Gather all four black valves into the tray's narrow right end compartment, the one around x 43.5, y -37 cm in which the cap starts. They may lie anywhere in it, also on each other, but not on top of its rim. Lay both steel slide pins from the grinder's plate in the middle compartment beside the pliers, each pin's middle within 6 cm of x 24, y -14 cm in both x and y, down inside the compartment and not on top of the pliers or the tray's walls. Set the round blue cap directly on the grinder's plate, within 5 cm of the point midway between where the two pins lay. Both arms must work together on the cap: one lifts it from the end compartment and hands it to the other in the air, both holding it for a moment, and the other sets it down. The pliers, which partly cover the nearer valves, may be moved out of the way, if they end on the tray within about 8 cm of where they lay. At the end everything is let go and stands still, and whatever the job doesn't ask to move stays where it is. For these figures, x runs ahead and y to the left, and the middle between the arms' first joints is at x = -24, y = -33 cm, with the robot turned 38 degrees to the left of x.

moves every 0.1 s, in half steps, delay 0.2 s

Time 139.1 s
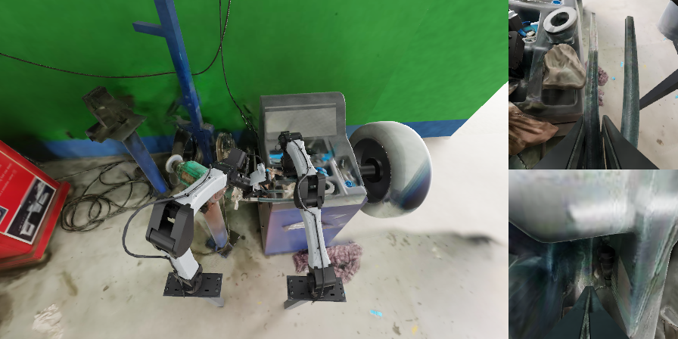C552 R543705402511599499510498401000 L513672360579561500499500400017

R504506498
R506506498
R504504500
R504504498
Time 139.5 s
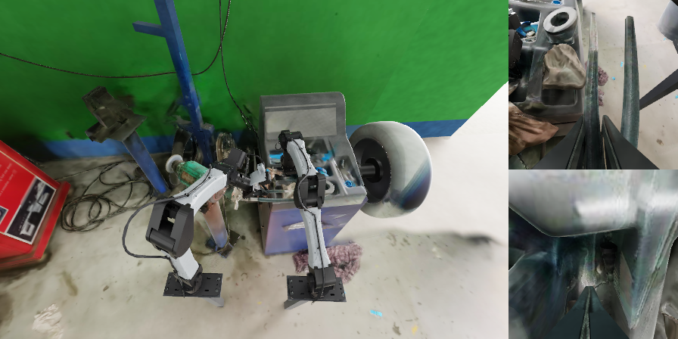C552 R542704402510599499510498400000 L513672360579561500499500400017

R502506500
R502508500
R502508498
R502508500
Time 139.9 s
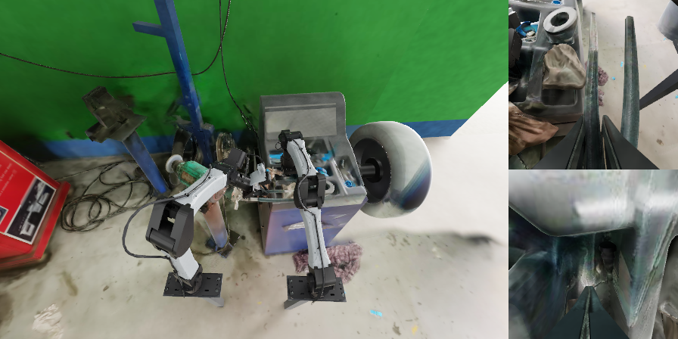C552 R542703402510599499510498400000 L513672360579561500499500400017

R502508498
R513506491496500498500
R525506484492500500500
R535504480488498501500
R539496482490498501500
R529494488492498502500
R517498491494496502500
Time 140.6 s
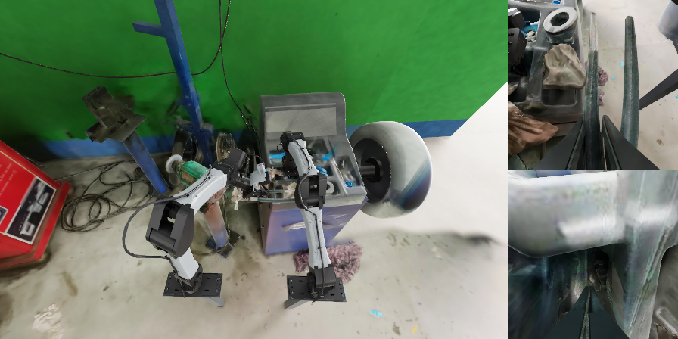C552 R546705400511599495508494401000 L513672360579561500499500400017

R512502493494496502500
R508506496496496502500
R506512498496496502500
R506520498496496502500
